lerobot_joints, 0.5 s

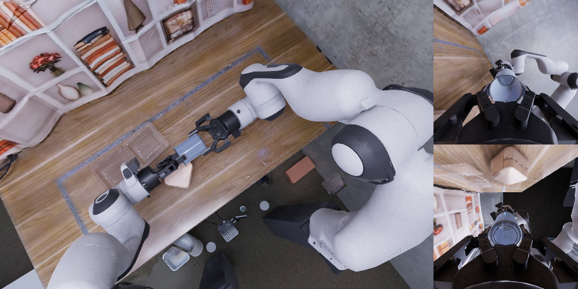R joints -12 29 9 -125 85 92 -18, 511 -25 198, 1 100 0, -100 1 0, 65. L joints 23 31 -18 -124 -80 95 45, 511 40 197, 0 -100 0, -46 0 89, 71. Camera 293 56 1042, 21 -15 -97, -59 -81 0
{"right_j1.pos": -12.0, "right_j2.pos": 28.9, "right_j3.pos": 9.4, "right_j4.pos": -124.7, "right_j5.pos": 84.9, "right_j6.pos": 92.5, "right_j7.pos": -17.9, "right_grip.pos": 76, "left_j1.pos": 22.7, "left_j2.pos": 30.7, "left_j3.pos": -18.3, "left_j4.pos": -124.0, "left_j5.pos": -79.7, "left_j6.pos": 95.2, "left_j7.pos": 44.7, "left_grip.pos": 84}

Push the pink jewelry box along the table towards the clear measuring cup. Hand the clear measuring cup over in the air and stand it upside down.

{"right_j1.pos": -12.1, "right_j2.pos": 29.2, "right_j3.pos": 9.5, "right_j4.pos": -124.6, "right_j5.pos": 84.7, "right_j6.pos": 92.5, "right_j7.pos": -18.1, "right_grip.pos": 29, "left_j1.pos": 22.7, "left_j2.pos": 30.8, "left_j3.pos": -18.3, "left_j4.pos": -123.9, "left_j5.pos": -79.8, "left_j6.pos": 95.2, "left_j7.pos": 44.6, "left_grip.pos": 100}
